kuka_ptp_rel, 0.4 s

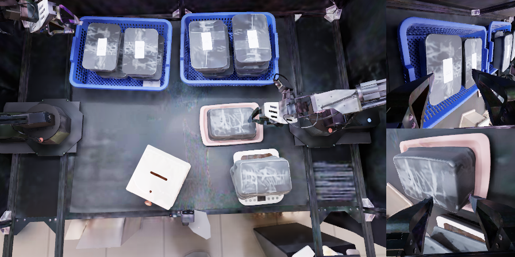R joints 4 -41 73 -9 24 103, -10 -240 72, 1 55 -84, -3 -84 -55, 54. L joints 97 -15 39 -51 65 25, 292 344 181, 21 -69 -69, -5 -71 70, 59. Camera -208 -14 952, 20 -1 -98, -3 -100 1

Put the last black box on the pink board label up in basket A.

R: GRIP(53.1)
L: PTP_REL {A1 -8.86, A2 -2.69, A3 2.02, A4 2.97, A5 -3.18, A6 5.42}
L: GRIP(53.2)
